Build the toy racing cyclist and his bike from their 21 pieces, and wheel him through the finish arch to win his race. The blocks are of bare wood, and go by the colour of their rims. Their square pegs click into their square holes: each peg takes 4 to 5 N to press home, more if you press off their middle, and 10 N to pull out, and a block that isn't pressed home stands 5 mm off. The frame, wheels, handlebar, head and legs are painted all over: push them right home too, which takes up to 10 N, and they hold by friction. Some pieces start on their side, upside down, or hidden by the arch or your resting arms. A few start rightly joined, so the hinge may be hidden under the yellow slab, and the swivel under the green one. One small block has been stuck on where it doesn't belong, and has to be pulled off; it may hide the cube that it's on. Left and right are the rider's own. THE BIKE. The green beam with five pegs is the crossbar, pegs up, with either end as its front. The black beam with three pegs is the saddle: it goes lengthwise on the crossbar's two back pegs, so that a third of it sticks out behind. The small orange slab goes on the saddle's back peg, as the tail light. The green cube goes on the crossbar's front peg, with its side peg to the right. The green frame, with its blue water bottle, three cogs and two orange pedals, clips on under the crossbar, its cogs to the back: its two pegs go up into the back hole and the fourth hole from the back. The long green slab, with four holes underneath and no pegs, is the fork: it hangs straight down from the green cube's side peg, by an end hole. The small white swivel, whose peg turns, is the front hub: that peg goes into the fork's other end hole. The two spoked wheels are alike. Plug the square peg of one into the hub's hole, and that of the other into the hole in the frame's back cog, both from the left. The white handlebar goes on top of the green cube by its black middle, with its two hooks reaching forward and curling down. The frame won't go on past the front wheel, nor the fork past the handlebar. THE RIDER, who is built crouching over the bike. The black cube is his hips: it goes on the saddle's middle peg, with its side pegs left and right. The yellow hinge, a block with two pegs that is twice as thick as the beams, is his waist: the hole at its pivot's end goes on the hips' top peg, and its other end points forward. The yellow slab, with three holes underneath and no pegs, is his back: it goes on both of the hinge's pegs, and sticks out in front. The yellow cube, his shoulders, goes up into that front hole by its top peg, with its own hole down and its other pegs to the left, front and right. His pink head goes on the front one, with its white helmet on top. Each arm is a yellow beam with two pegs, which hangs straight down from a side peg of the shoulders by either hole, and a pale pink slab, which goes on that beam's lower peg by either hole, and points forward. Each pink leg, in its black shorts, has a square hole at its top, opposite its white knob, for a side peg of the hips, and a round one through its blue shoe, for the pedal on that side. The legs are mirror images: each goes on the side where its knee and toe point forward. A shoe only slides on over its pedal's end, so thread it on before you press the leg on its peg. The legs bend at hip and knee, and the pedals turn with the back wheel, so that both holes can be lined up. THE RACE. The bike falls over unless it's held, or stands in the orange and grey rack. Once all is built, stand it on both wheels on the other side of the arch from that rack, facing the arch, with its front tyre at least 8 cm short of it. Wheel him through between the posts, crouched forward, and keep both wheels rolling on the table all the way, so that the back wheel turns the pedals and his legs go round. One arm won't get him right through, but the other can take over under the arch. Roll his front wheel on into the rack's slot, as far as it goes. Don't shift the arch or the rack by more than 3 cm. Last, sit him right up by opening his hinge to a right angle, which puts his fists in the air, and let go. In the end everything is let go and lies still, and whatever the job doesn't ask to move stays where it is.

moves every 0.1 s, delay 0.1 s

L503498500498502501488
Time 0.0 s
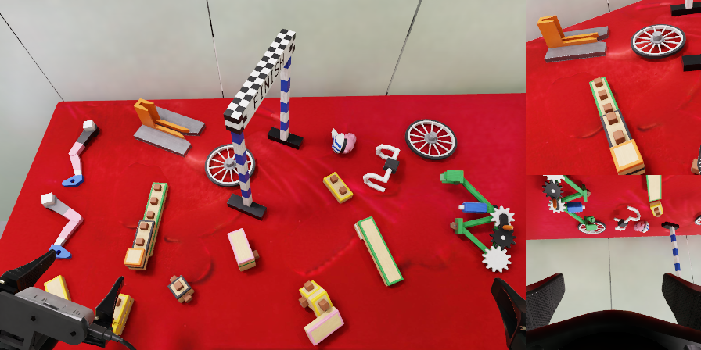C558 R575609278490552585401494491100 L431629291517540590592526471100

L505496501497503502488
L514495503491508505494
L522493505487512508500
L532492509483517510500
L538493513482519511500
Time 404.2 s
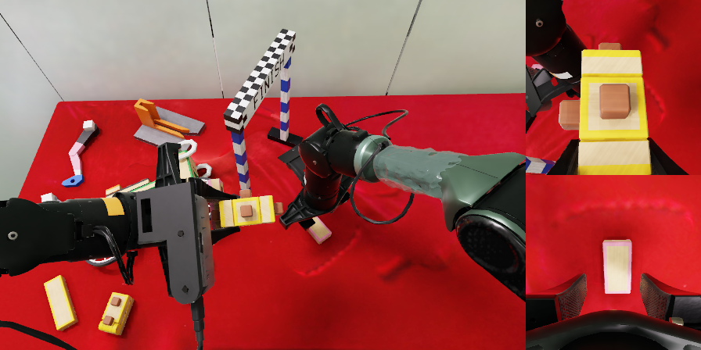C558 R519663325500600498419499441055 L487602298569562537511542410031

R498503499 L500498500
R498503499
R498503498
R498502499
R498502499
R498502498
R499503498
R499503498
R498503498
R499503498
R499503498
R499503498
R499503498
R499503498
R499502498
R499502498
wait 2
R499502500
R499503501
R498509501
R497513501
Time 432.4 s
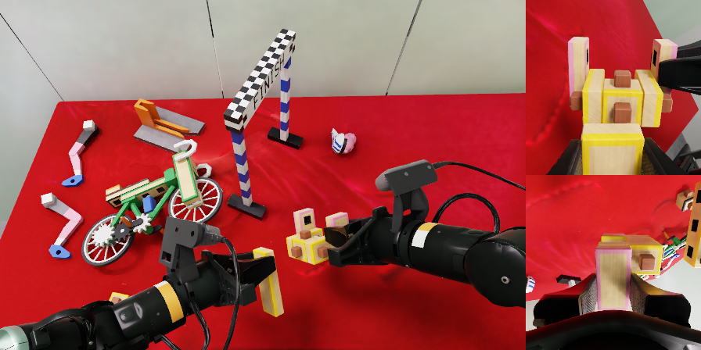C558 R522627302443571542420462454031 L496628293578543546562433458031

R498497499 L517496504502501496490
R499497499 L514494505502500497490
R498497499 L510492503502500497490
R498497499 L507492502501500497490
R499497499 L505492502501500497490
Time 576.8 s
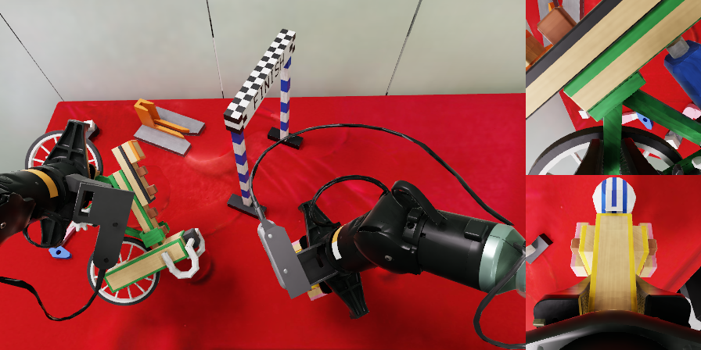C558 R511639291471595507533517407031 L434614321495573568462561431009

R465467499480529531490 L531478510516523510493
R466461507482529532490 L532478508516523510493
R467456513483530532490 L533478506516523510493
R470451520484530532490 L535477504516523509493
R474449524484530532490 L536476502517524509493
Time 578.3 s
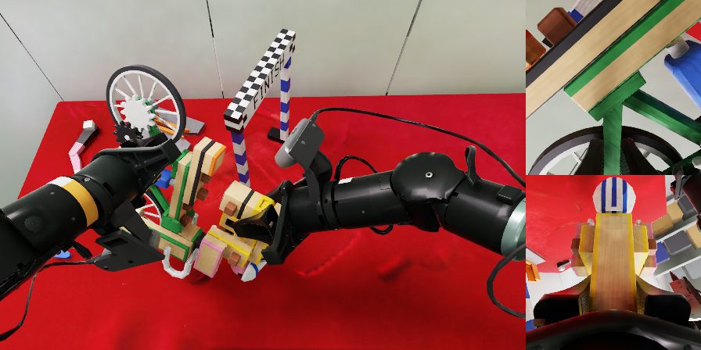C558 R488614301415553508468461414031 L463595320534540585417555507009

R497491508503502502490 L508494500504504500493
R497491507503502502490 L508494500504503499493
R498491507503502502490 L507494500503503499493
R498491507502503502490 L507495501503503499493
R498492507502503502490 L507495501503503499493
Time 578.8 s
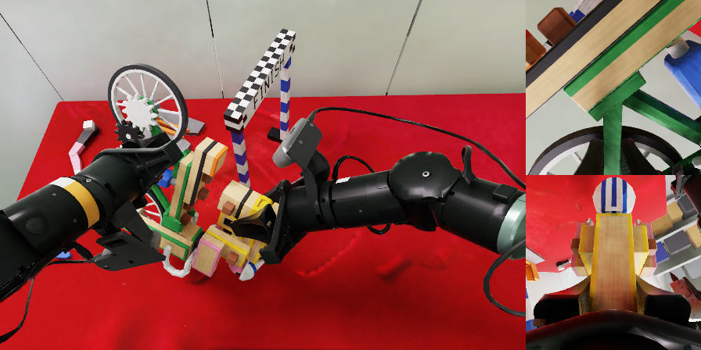C558 R488614301415552508468461414031 L464594320535540585417555509009

R498492507502503502490 L507495500503503499493
R498492507502503501490 L507495500503503499493
R498492506502502501490 L506495501503503499493
R498492506502502501490 L506496501503503499493
R498492506502502501490 L506495501503503499493
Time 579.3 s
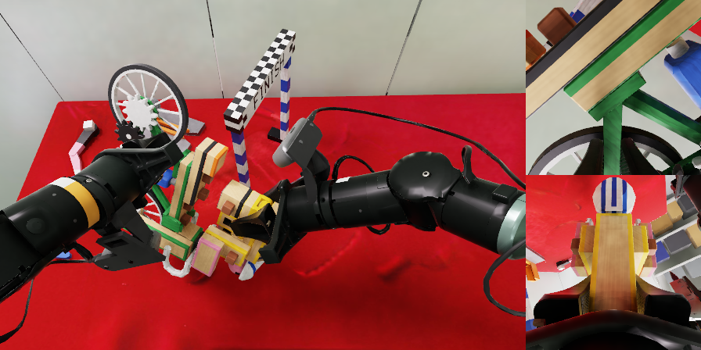C558 R487613301415552508468461414031 L464594320535540585417554509009

R498492506502502502490 L507495500503503499493
R498493506502503502490 L507495500503503499493
R498493506502502501490 L506495501503503498493
R499493506502502501490 L506495501503503498493
R499494506502503501490 L506495501503503499493
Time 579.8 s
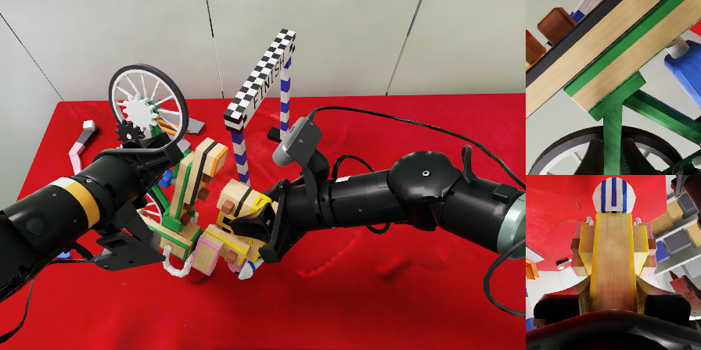C558 R487613301415552508468461414031 L464594319535539585417554510009

R499493506502503501490 L506495500502503499493
R499493506502502501490 L506496500502503499493
R499493506502502501490 L506496501502502499493
R499493506502502501490 L506495501503502498493
R499493506502502501490 L505495501502502498493
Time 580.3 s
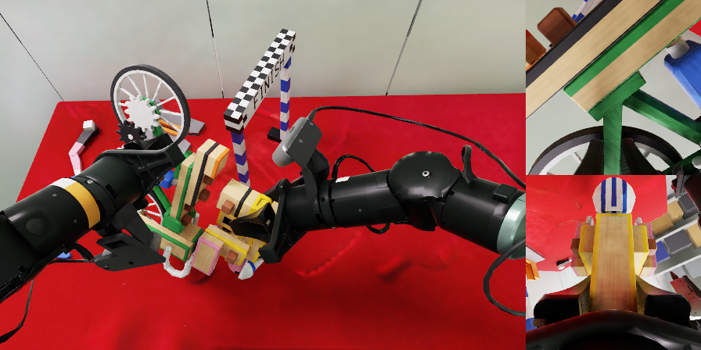C558 R487613301415552508468461414031 L464594319536540585417554510009

R499493506502502501490 L505495501502502499493
R499493506501502501490 L505495501503502499493
R499494505501502501490 L505495501503502499493
R499496504 L505495501502502498493
R500497503 L505496501502502499493
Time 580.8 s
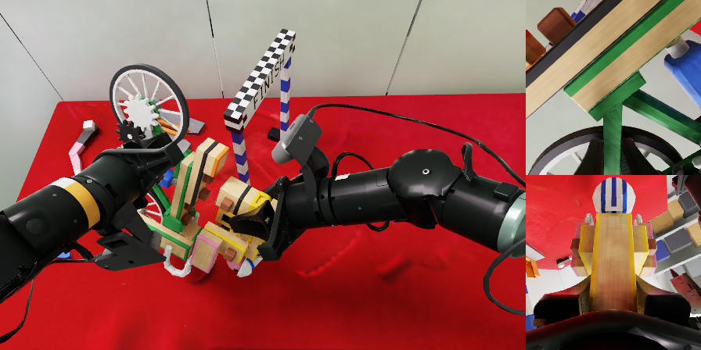C558 R487612302415552509468461414031 L464594319535539585417555510009

R500497504 L506495501502502499493
R499496504 L506495501502502499493
R500497503 L505495501502502499493
R500497503 L505495501502502499493
R500498503 L505495501502502499493
R500498503 L505495501502502499493
R500498503 L505495501503502499493
R500498503 L505495501503502499493
R500498503 L506495501502502498493
R500498502 L506495501502503499493
R500498502 L506496501502503499493
R500498502 L506495501503503499493
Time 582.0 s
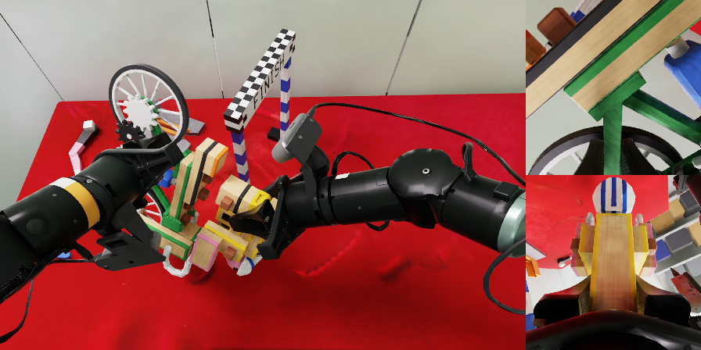C558 R487612302415552509467462414031 L464594319535540585416554510009

R500498502 L506495501503502498493
R500498502 L506494501503502498493
R500498502 L506495501503502498493
R500498502 L505495501503502499493
R500498501 L506495501503503499493
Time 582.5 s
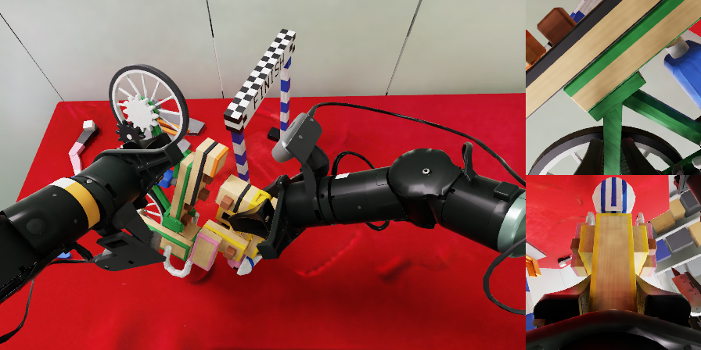C558 R487612303415552510467462414031 L464594319535539585417555509009

R500498501 L506495501502503499493
L506495501503503499493
L506495501503503498493
L506494501502502498493
L506495501502502498493
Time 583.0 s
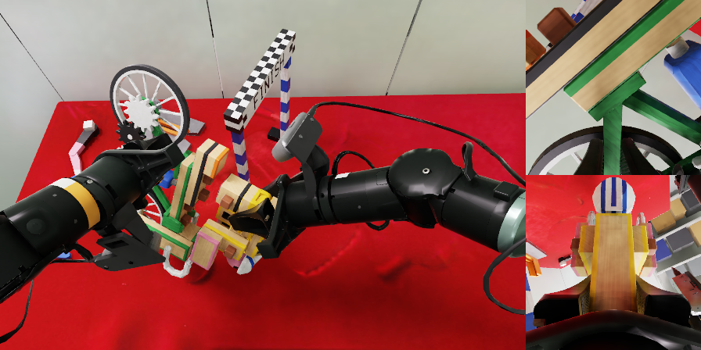C558 R487612303415552510467462414031 L464595319536540585416554510009

L506495501502502498493
L506495501502502498493
L506495501502502498493
L505495501502502498493
L505495501502502498493
L506495501502502498493
R498500499498500500490 L503497500501501499493
R496500499496500500490 L500499500500500500493
R495500500497500500490
R494502500 L502498501
R495504500 L504496501
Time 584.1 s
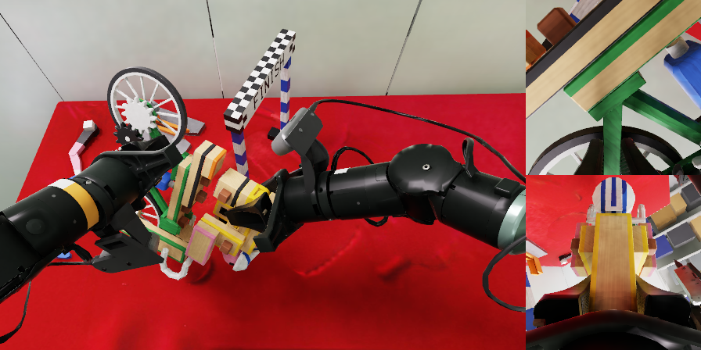C558 R486610304414550511466460415031 L463595319534541585416553508009

R495504501 L505495501
R495504501 L505496501
R495504501 L504495501
R496505500 L504495501
R497505500 L505495501
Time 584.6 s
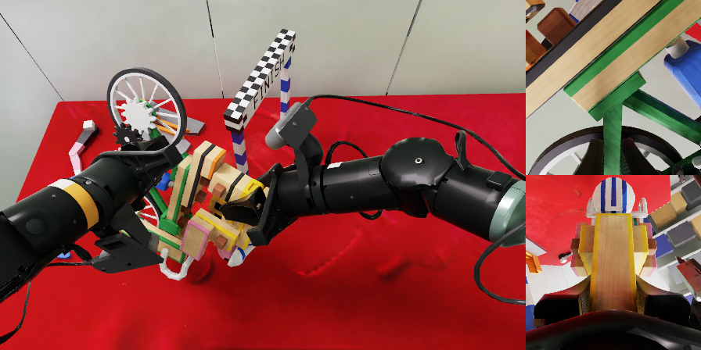C558 R485609305414550511466460415031 L463595319534541585416553507009

R496505499 L505495501502502499493
R496504499 L506495501502502498493
R497504499 L506494501502502498493
R497504499 L507494501503502498493
R497504499 L507494500503503498493
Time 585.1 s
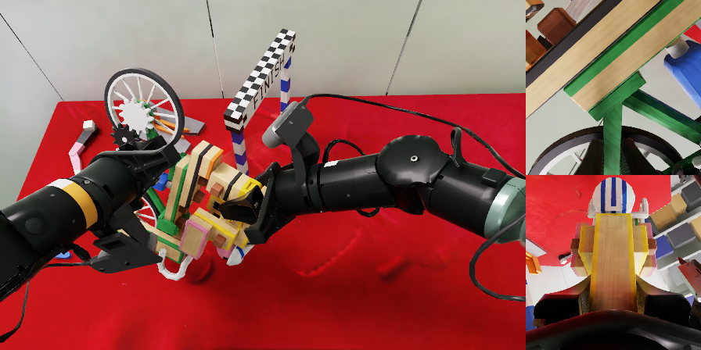C558 R484610306415551510466460415031 L462596319532542585415553506009

R498504499 L508494500502503498493
R498504498 L508495500502503498493
R498504498 L508495500503503498493
R498504498 L508495500503503498493
R498504498 L508495500502503498493
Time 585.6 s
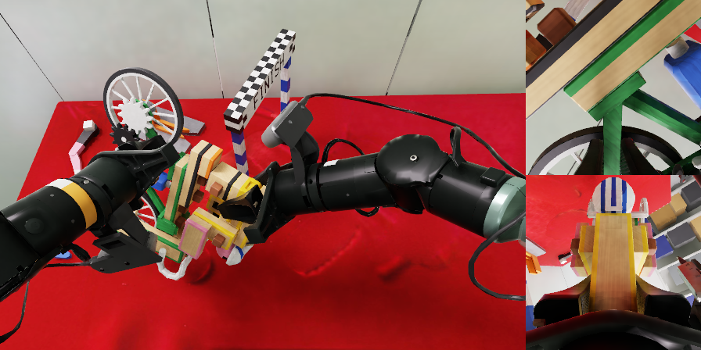C558 R484609306414551510466459415031 L462596319532542585415553506009

R498505498 L508495500502503498493
R498504498 L508495500502503498493
R499503498 L509494500503503498493
R499503498 L509494500503503498493
R499503498 L509494500502503498493
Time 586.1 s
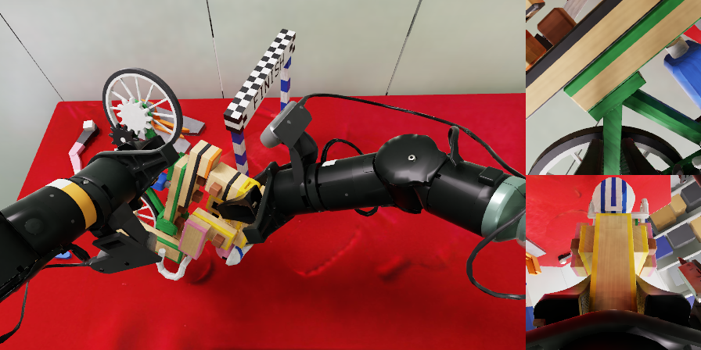C558 R484610306415551510466460415031 L462596319532542585415553506009

R499503498 L509494500502504498493
R499503498 L509495500502504498493
R499502498 L509494500503504498493
R500501499 L509493500503503498493
L509493500503503497493
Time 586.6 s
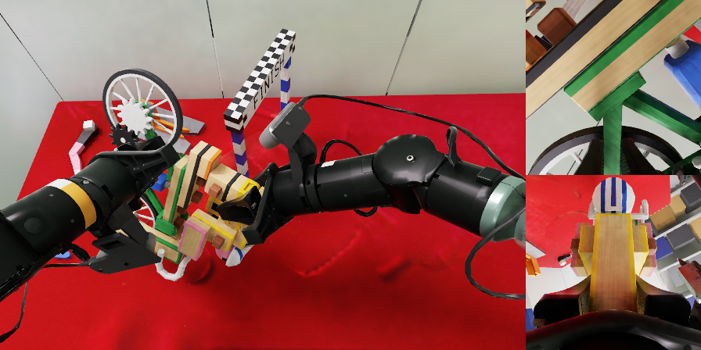C558 R483610306415551509466459415031 L462596319532542585415552506009

L509493500503503497493
L510493500503503497493
L510493500503503498493
L510494500503504498493
L509494500503504498493
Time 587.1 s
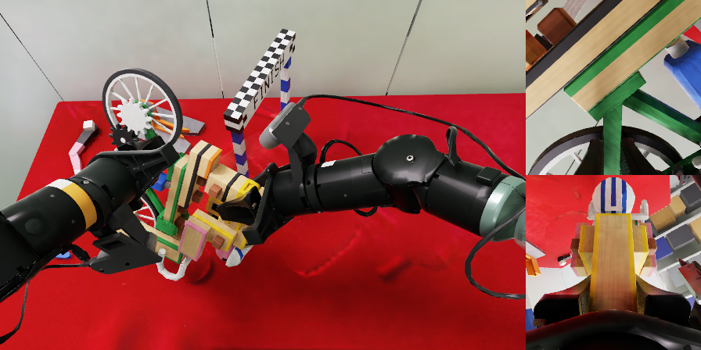C558 R483610305415552509466459415031 L462596319532542585415553505009

L509494500503504498493
L509494500503503498493
L509494501503503497493
L509494500502503497493
L509494500502504498493
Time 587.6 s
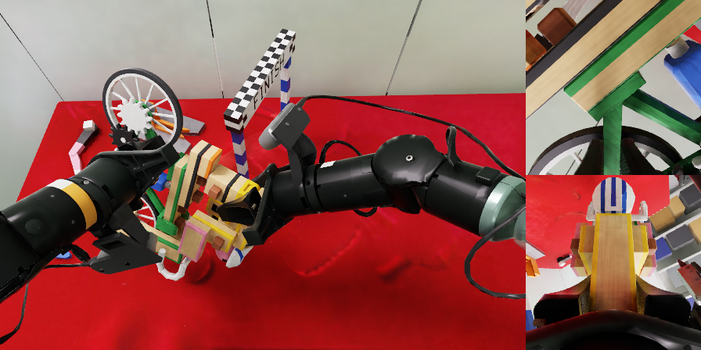C558 R483610305415552509467459415031 L462596319532542585415553505009

L509494500503504498493
L509494501503503498493
L509493501503503498493
L509494501503503498493
L509494501503503498493
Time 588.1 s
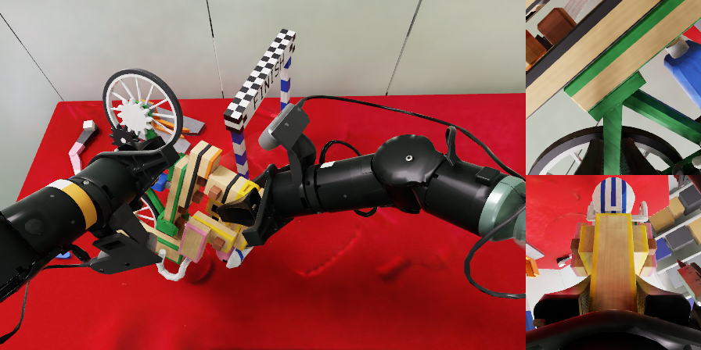C558 R483611305415552508467459415031 L462596319532542585415553505009

L509494501503503498493
R497504500498498502490 L504497500501502499493
R493508499497496503490 L499501500500500501493
R493507499497496502490
R495503500 L502499501
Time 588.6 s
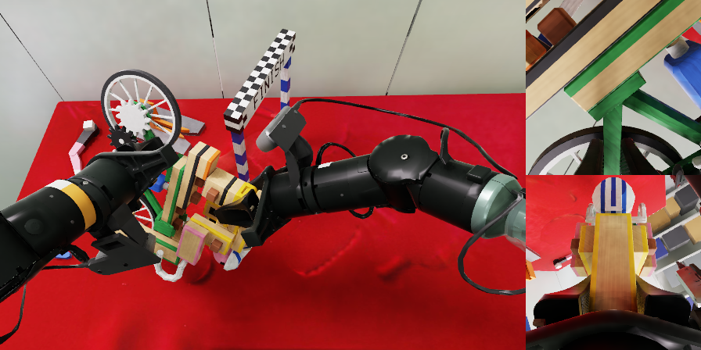C558 R482612305414551505469457415031 L461596319530543585415552504009

R497500501 L504497501
R497499502 L505496501
R498499501 L506496501502502498493
L507496500502502499493
L507496500502503498493
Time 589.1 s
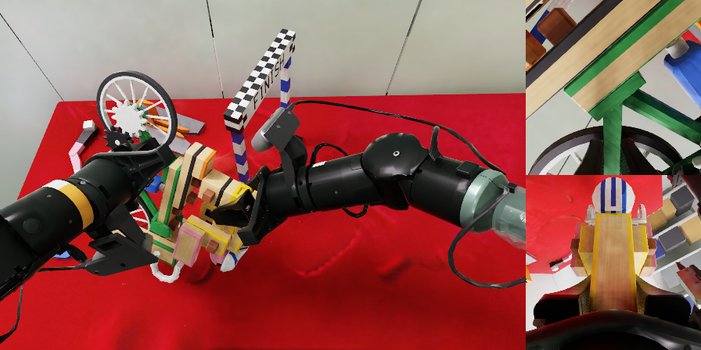C558 R481613305414550504471456415031 L460597319529544585414551502009

L508497500502503498493
L508496500502503499493
L508496500502503499493
L508497500502503499493
L508496500502503499493
L508496500502503498493
L508496500502503498493
L508496500502503499493
L508496500502503499493
L509496500502503499493
L509496500502503499493
L509496500502503499493
L509496501502504499493
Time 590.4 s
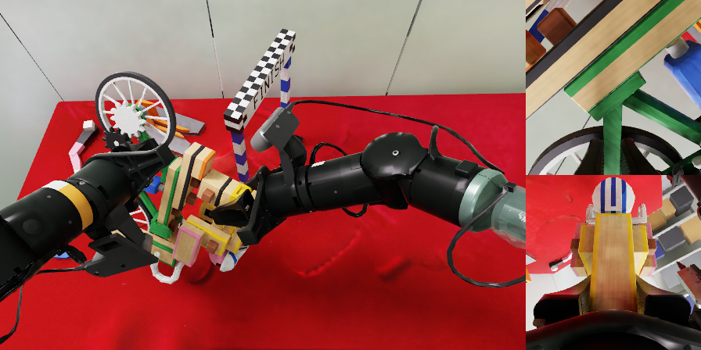C558 R481613305414550503471456415031 L459597319528544585414552501009

L509496501502504499493
L509496501502504499493
L509496501502503499493
L509495501503503498493
L509495501503503499493
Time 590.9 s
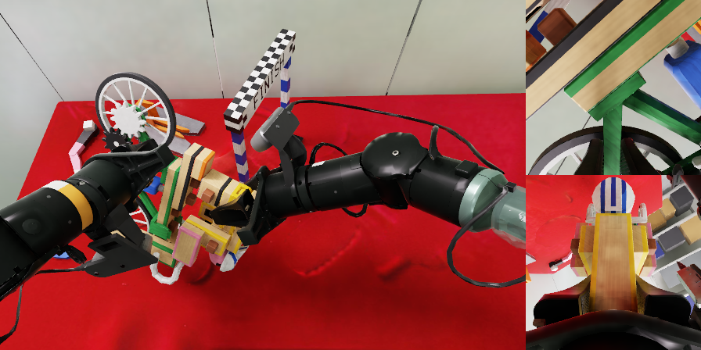C558 R481613305414550503471456415031 L459597319528545585414551501009

L509495501502504499493
L509496501502504499493
L509496501503504499493
L509495501503503498493
L509495501502503498493
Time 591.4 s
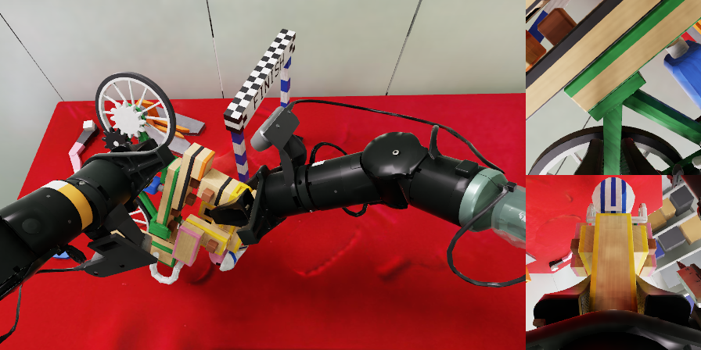C558 R481612305414550504471456415031 L459597319528545585414551502009

L509496501502503498493
L509495501503504498493
L509495501503504498493
R501501497499499501490 L505498500501502499493
R501502494499497501490 L500500500500499500493
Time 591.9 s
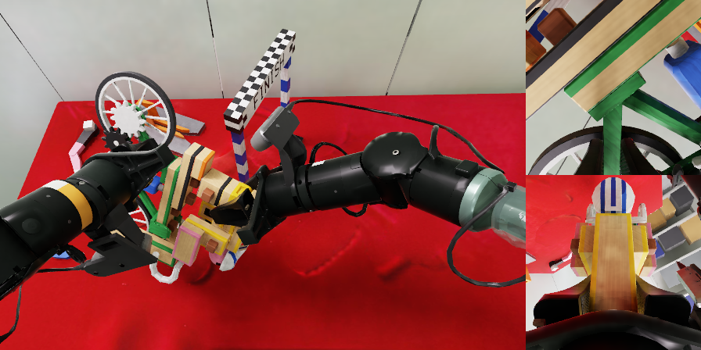C558 R481612305414550504471456415031 L459597319528544585414551502009

R502503493499497501490
R504504492
R505505493 L503497501
R505504494 L504496502502502500493
R503504495 L504496502502502500493
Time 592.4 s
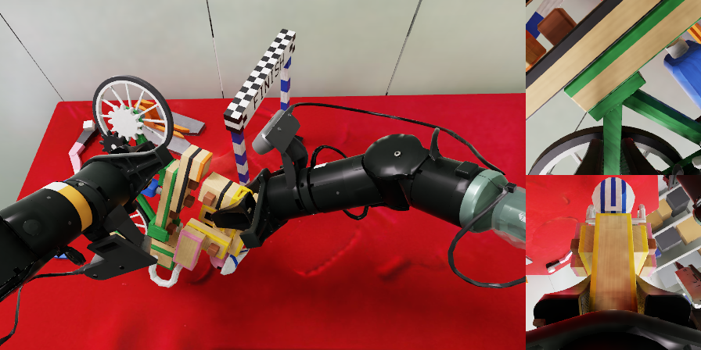C558 R481613304413550502473455415031 L458598319526546585414551499009

R502505495 L504496501502502500493
R501505495 L504496501502502500493
R500505496 L504496502
R499504497 L504496502
R500504498 L504496501
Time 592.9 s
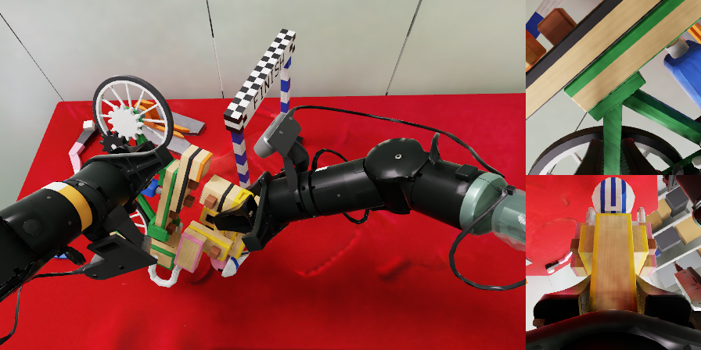C558 R481614304413549501473455415031 L458598319526546585414551499009

R500504498 L504496501
R500505498 L504496502
R501505498 L504496502
R501505498 L504496501
R501505498 L504496502
R501505498 L504496502
R501505498 L504496501
R501505498 L504496501
R501505498 L504496502
R501505498 L504496502
R501505498 L504496501
R501504498 L504496501
R500503499 L504496502
R500502500 L504496502
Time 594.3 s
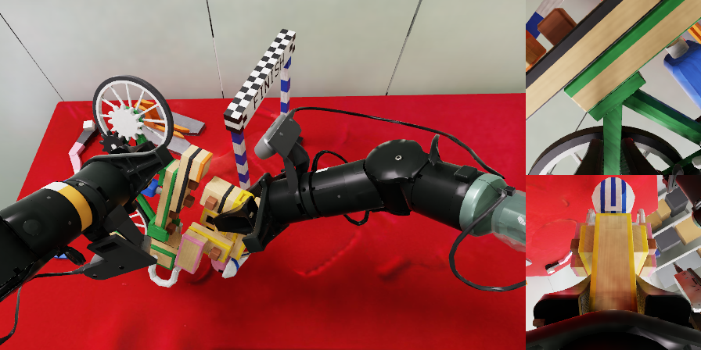C558 R481614303413549501473455415031 L458598319526546585414551499009

L504496501
L504496501
L504496502
L504496502
L504496501
L504496501
L504496501
L504496502
L504496502
R498501499498499500490 L502498501501501500493
R495501499496498500490 L500500500500500500493
R494499501496498500490
R494495502497498500490
R495493503
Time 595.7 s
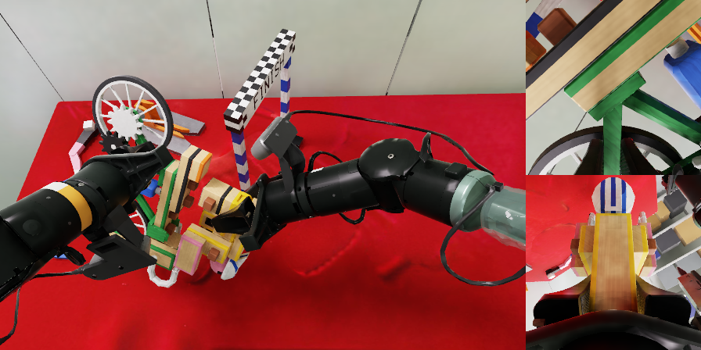C558 R480616304413550499473452416031 L458598319526547585414550499009

R495493503 L501499501
R496494503 L502499501
R496495502 L501499500
R496496501 L501499500
R497496501 L501499501
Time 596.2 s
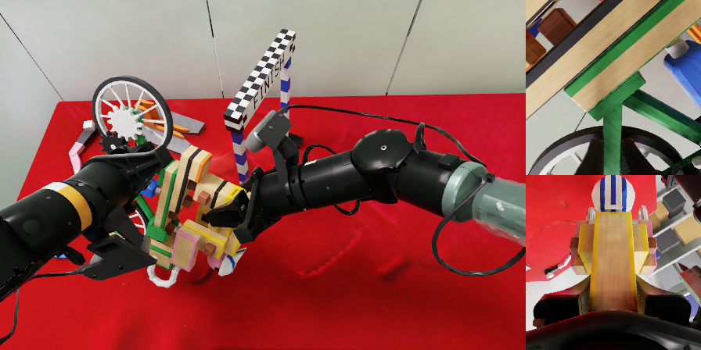C558 R479615305413550498474452416031 L458598319526547585414550499009

R497496500 L502498501
R498496500 L502498501
R498496500 L502498500
R498496500 L502498500
R498496500 L502498501
R498496500 L502498501
R498496500 L502498501
R499496500 L502498500
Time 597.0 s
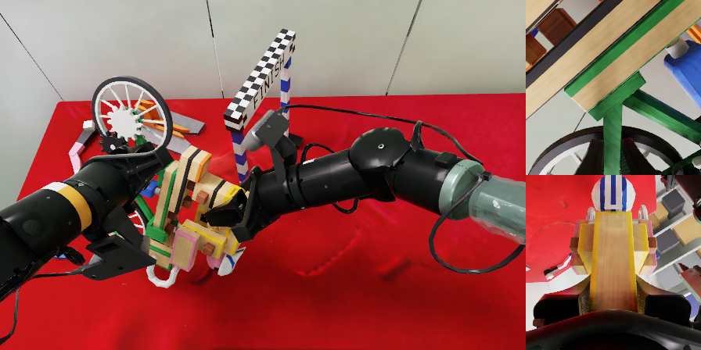C558 R478615305414550498474452417031 L458598319526547585413550499009

R499496500 L502498500
R499497499 L502498501
R499497499 L502499501
R499497499 L502499501
R499497500 L502499500
R499497500 L502499501
R499497499 L502499501
R499497499 L502499500
R499497499 L502499500
R499497499 L502499501
R499497499 L502499501
R499497500 L502499500
R500497500 L502499500
R500498500 L502499500
R500498500 L503499500
L503499501
L503499500
R498497501502500502490 L505499499
R496497502503500503490 L507499498500502498493
R496496500503499503490 L507500499
